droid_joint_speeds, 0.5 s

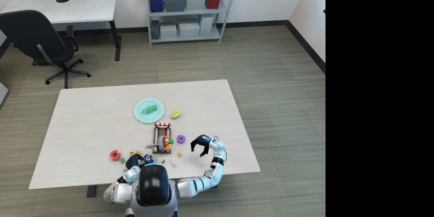R joints -27 -62 -3 38 9 -52 63, 228 -259 149, -63 53 -57, 65 76 -1, 44, tips -56 55 113, -54 107 120, -62 49 36. L joints -15 29 -41 -32 -32 72 69, 229 80 55, 22 -52 -83, 94 35 2, 19, tips 1 69 122, 1 96 129, 42 42 54. Camera -154 -32 1215, 56 -3 -83, -7 -100 -1

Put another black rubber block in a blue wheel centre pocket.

[0.00, 0.00, 0.00, 0.00, 0.00, 0.00, 0.00, 0.50, 0.000, 0.000, 0.000, 0.000, 0.000, 0.000, 0.000, 0.000, 0.000, 0.00, 0.00, 0.00, 0.00, 0.00, -0.02, 0.00, 0.75, 0.000, 0.000, 0.000, 0.000, 0.000, 0.000, 0.000, 0.000, 0.000]
